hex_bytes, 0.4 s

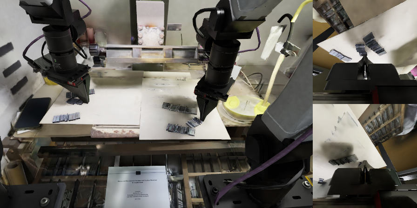R 144 330 389, 4 100 9, 83 1 -55, 0. L -195 331 446, -2 100 4, 35 -3 94, 0. Camera 347, 3 61 79, 100 -4 0

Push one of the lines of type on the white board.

7EF7A06988F38A1949FFF87B7F87FF7E580D7F8FFF
